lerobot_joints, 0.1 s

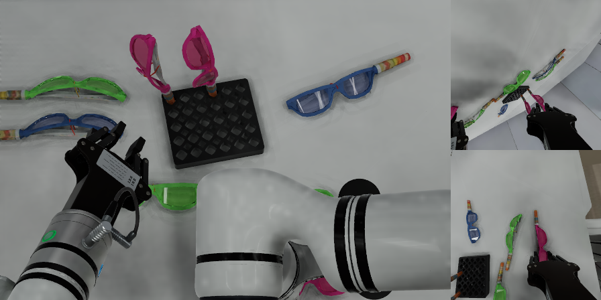R joints 77 126 -152 -50 56 76 173, 292 -33 17, 15 -20 -97, -99 0 -16, 30. L joints 9 -129 -71 -86 -27 17 61, 439 121 116, 84 -29 -46, 52 67 52, 19. Camera 105 61 788, 42 -6 -91, -13 -99 0
{"right_j1.pos": 77.3, "right_j2.pos": 125.8, "right_j3.pos": -152.1, "right_j4.pos": -49.8, "right_j5.pos": 56.0, "right_j6.pos": 75.6, "right_j7.pos": 172.7, "right_grip.pos": 48, "left_j1.pos": 9.3, "left_j2.pos": -129.4, "left_j3.pos": -70.9, "left_j4.pos": -86.2, "left_j5.pos": -26.8, "left_j6.pos": 16.6, "left_j7.pos": 60.7, "left_grip.pos": 30}

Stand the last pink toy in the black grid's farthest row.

{"right_j1.pos": 74.5, "right_j2.pos": 117.5, "right_j3.pos": -150.9, "right_j4.pos": -64.9, "right_j5.pos": 54.7, "right_j6.pos": 78.2, "right_j7.pos": 179.6, "right_grip.pos": 35, "left_j1.pos": 7.3, "left_j2.pos": -129.4, "left_j3.pos": -72.4, "left_j4.pos": -91.6, "left_j5.pos": -11.4, "left_j6.pos": 29.3, "left_j7.pos": 58.6, "left_grip.pos": 28}
